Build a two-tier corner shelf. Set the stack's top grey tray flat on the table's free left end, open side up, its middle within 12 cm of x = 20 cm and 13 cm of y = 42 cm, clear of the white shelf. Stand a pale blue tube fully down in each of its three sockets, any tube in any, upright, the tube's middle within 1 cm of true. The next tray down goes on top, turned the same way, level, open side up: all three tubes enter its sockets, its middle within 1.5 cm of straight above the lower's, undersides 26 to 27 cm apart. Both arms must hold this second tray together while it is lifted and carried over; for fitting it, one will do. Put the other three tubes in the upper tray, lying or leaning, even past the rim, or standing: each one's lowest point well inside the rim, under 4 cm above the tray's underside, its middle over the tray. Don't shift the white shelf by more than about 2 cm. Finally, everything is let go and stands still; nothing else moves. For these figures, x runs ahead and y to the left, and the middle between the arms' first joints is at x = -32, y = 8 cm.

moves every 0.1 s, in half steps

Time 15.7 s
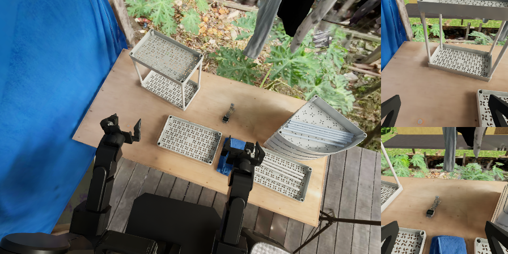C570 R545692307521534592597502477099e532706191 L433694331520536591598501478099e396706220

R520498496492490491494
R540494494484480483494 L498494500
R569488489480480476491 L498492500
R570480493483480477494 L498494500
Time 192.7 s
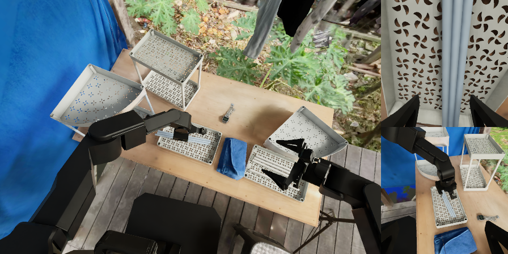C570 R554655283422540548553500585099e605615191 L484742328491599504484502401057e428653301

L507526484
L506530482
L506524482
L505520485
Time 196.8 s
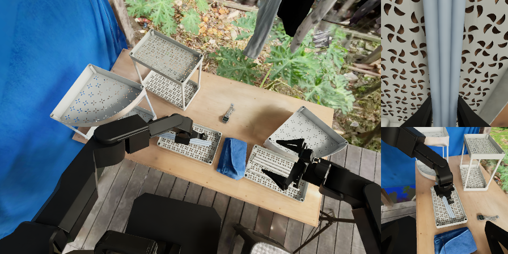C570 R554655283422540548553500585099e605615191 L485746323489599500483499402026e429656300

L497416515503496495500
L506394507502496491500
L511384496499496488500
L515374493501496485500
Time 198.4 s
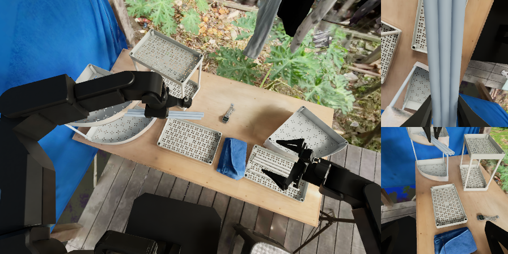C570 R554655283422540548553500585099e605615191 L470666322505600497492498400026e391612306

L422470537503498495500e433452474
L424480537503496497500
L426492536501494496500
L423496543501492494500e449472474
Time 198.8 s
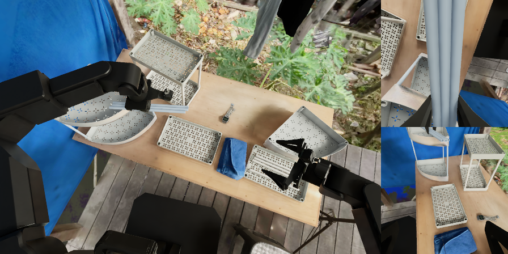C570 R554655283422540548553500585099e605615191 L457664327509600498490499401026e381607302

L422498547500492492500e453468473
L437492538502492500500
L441494537502492498500
L438498536499498494500
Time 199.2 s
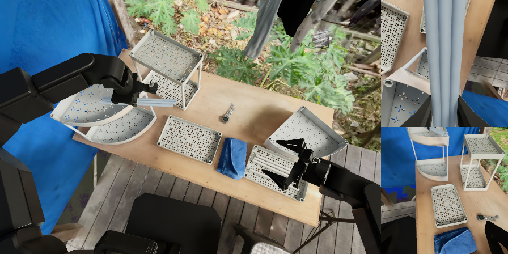C570 R554655283422540548553500585099e605615191 L447664333512599498489499401026e375603299

L420498546501492494500e466476477
L437498538501488496500e477468480
L438506536502492498500
L448518532502498489500
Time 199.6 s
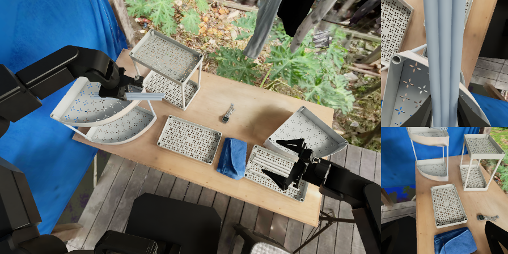C570 R554655283422540548553500585099e605615191 L438665339517598498489500401026e371601296

L441522531501490494500
L452530523498490492500
L473526518500496492500
L478526511498494492500
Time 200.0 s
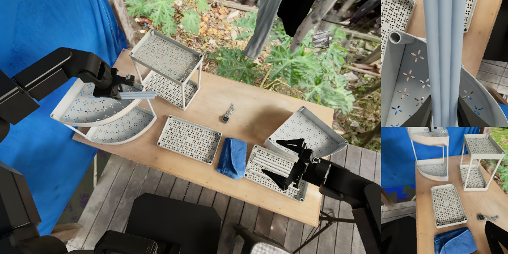C570 R554655283422540548553500585099e605615191 L432672342522598497491499400026e368605295

L476520511501494494500
L477514509
L483512508
L489512506
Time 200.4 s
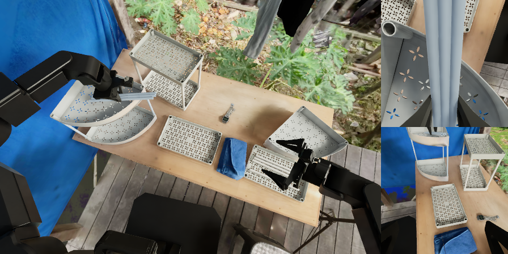C570 R554655283422540548553500585099e605615191 L430676342524597497492499400026e367608295

L489512506
L489512506
L491512504
L491506504
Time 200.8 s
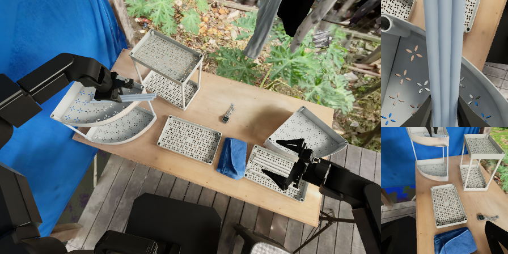C570 R554655283422540548553500585099e605615191 L430678342524597498492499400026e367609295

L491504504
L491500504
L491500504
L491500504
L491500504
L491500504
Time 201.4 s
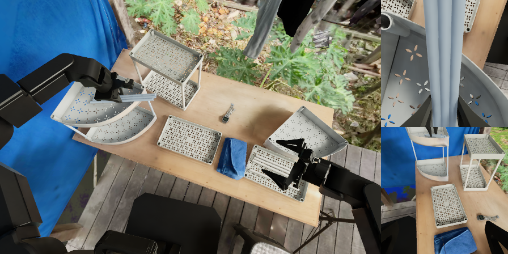C570 R554655283422540548553500585099e605615191 L430678342524597498492499400026e367609295

L491502504
L491500504
L492500502
L494500501
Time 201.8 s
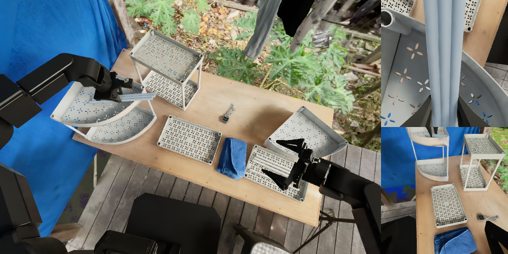C570 R554655283422540548553500585099e605615191 L429678343524597498493500400026e367610295

L496500501
L496500501
hold
L496500501
hold
L496500501
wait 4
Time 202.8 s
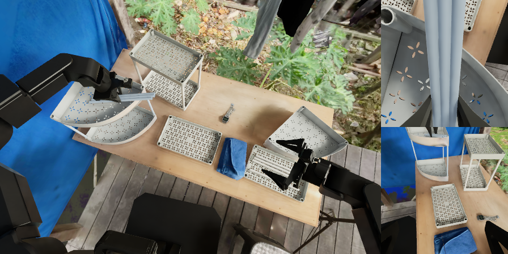C570 R554655283422540548553500585099e605615191 L429678343524597498493500400026e367610295

L500500500500500500520
L500500500500500500520
L500500500500500500513
hold
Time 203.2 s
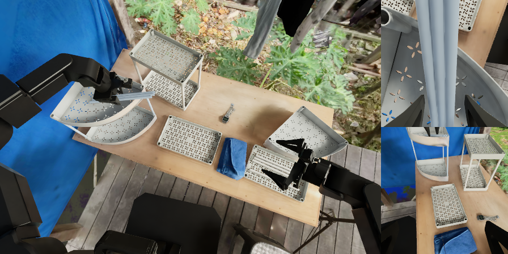C570 R554655283422540548553500585099e605615191 L429679343524597498493500400045e367610295

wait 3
L498490500
L496482501
L492460502
L488440503
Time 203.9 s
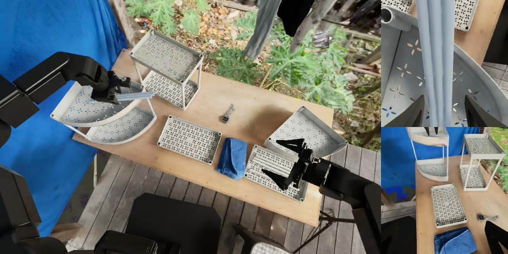C570 R554655283422540548553500585099e605615191 L428675343524597497493499400045e365608294

L485426489
L483430469
L487448441500504500506
L497464429500506500506
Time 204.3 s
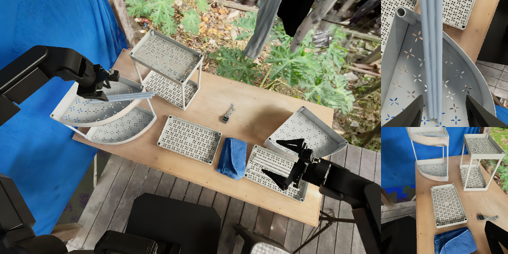C570 R554655283422540548553500585099e605615191 L423662338525597499497500400049e359602288

L504480432500508500500
L504478432500506500505
L503474428500506502505
L501474430500508500500
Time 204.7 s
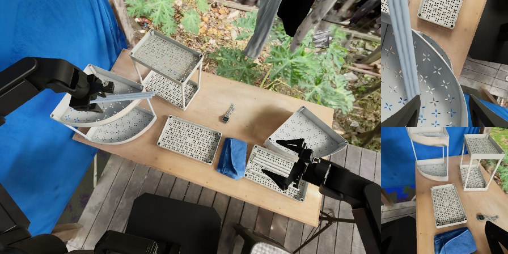C570 R554655283422540548553500585099e605615191 L422658326524597499496500400055e352600281

L503480438500506500505
L502486451500504502505
L502486454498506500500e489478480
L505488464e493476485
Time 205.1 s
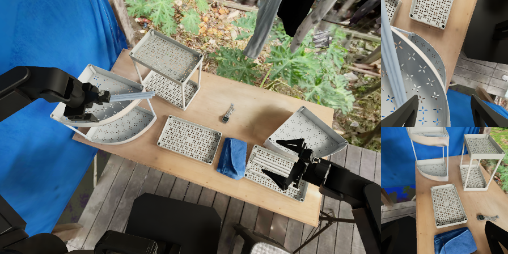C570 R554655283422540548553500585099e605615191 L422656318524597498495500400059e348598277

L502490471
L502494473
L501494475
L503492477
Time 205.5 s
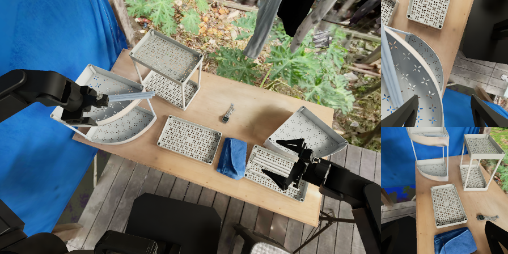C570 R554655283422540548553500585099e605615191 L421654315524597498495499400059e347596275

L503492477
L503492477e497480488
L502494483e500480492
L502496489
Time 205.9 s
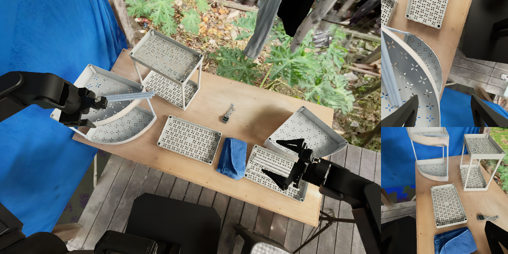C570 R554655283422540548553500585099e605615191 L421653313524597499494500400059e347594273

L504500489
L504500489
L504500489
L504498491
L504498491
L503498495
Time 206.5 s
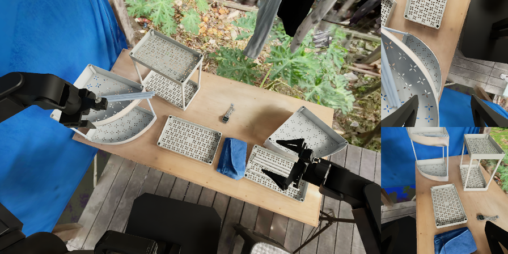C570 R554655283422540548553500585099e605615191 L421654312524597498494499400059e347594273

L503498495
L503498495
L503498495
L503498495
L503498495
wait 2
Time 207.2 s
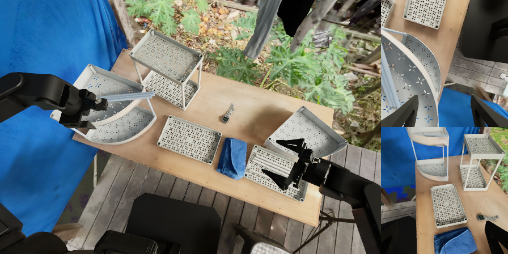C570 R554655283422540548553500585099e605615191 L421653312524597498494499400059e347594273

hold
hold
hold
hold
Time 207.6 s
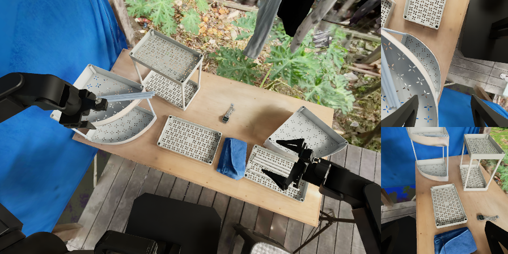C570 R554655283422540548553500585099e605615191 L422653312524597498493499400059e347594273

hold
hold
hold
hold
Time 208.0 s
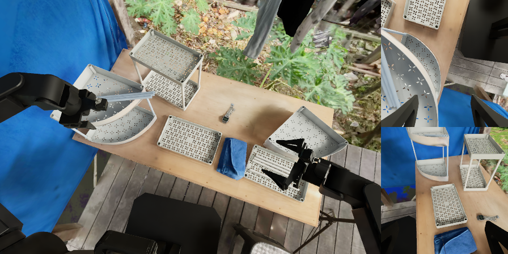C570 R554655283422540548553500585099e605615191 L422653312524597498493499400059e347594273

hold
hold
hold
hold
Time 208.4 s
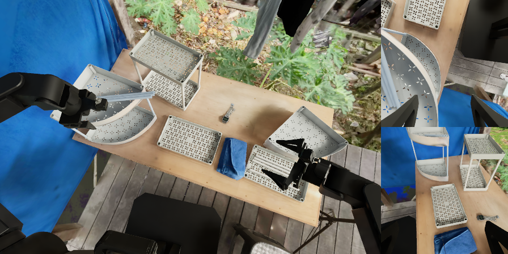C570 R554655283422540548553500585099e605615191 L422653312524597498493499400059e347594273

done
